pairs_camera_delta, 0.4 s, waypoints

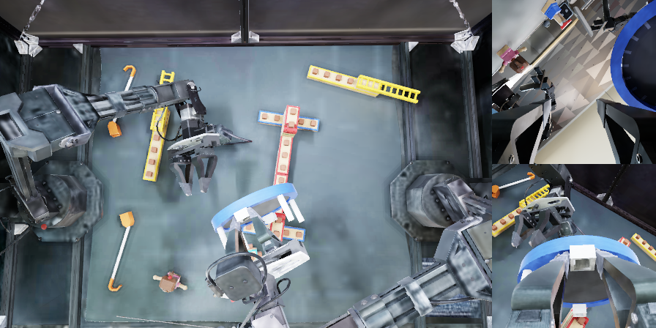R -4 90 545, -29 -77 57, 84 -49 -22, 23. L -109 54 710, 15 98 -8, 71 -17 -68, 46. Camera 853, -1 -11 -99

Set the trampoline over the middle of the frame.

R: position x=-11 y=-20 z=-2 rotation rx=+2.3 ry=-8.2 rz=+5.9 grip=-23 | L: position x=+11 y=-10 z=-10 rotation rx=-7.2 ry=-5.2 rz=-6.1 grip=-1
